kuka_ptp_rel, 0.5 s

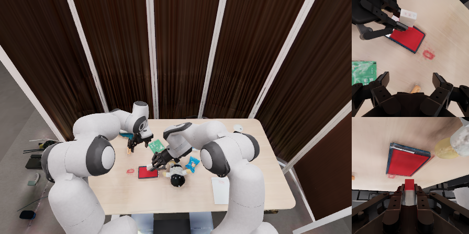R joints 7 33 18 -120 63 126 -8, 428 120 75, -34 75 -56, -91 -41 0, 17. L joints 28 23 -37 -117 21 119 80, 526 199 134, -23 11 -97, -52 82 22, 85. Camera -105 19 1128, 67 -4 -74, -2 -100 3

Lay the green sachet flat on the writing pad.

R: PTP_REL {A1 0.32, A2 0.07, A3 -0.36, A4 0.15, A5 0.11, A6 -0.20, A7 -0.10}
R: GRIP(0.2)
L: PTP_REL {A1 -3.55, A2 2.00, A3 1.00, A4 4.80, A5 3.21, A6 -5.46, A7 -2.60}
